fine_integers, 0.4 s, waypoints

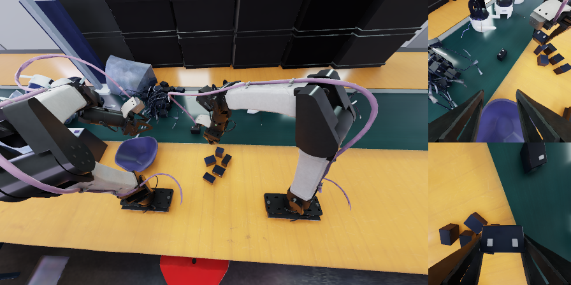R 252 27 102, 4 19 -98, 93 -37 -3, 52. L 259 301 185, 42 -59 -69, -81 -59 1, 51. Camera -93 -5 594, 54 5 -84, 5 -100 -3
25184,2693,10191,-24860,-16841,-2155,5152,25871,30126,18509,23136,-11772,9846,5083

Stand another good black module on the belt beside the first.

29818,3711,10579,-26568,-11525,-5754,4146,25871,30127,18509,23133,-11779,9848,5160
